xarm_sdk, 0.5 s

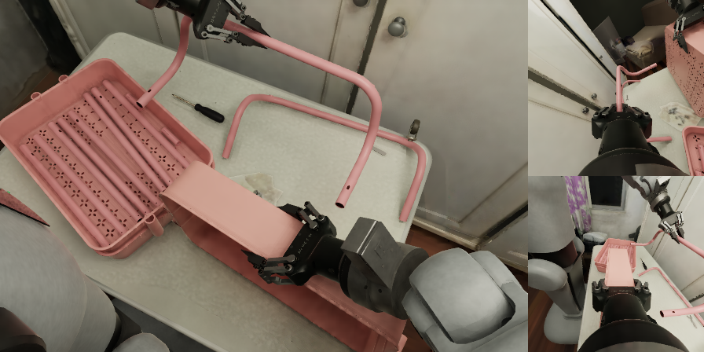R 271 -143 265, 3 80 -60, 100 0 5, 74. L 538 32 321, 44 -69 -58, -83 -7 -55, 17. Camera 103 -266 833, 38 26 -89, 57 -82 0
right.set_servo_cartesian([271.2, -143.2, 264.7, 175.3, -52.9, 94.0])
right.set_gripper_position(622)
left.set_servo_cartesian([538.0, 31.9, 320.9, -136.6, -37.1, -114.7])
left.set_gripper_position(140)

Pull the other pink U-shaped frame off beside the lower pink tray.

right.set_servo_cartesian([282.8, -173.5, 301.2, 179.8, -54.5, 77.3])
right.set_gripper_position(288)
left.set_servo_cartesian([575.3, 163.7, 322.9, -141.0, -39.1, -108.6])
left.set_gripper_position(0)
